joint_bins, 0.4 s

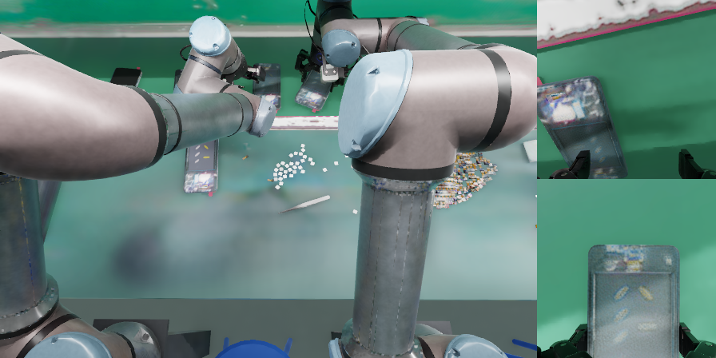R joints 92 -43 74 -121 -90 -152, 740 -142 13, -1 1 -100, -42 -91 0, 87. L joints 61 -53 98 -163 -84 -15, 728 84 60, 46 -13 -88, 22 98 -3, 87. Camera 73 0 780, 42 1 -91, 1 -100 -1

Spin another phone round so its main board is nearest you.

129 129 127 128 128 94 205 128 128 128 128 128 128 255
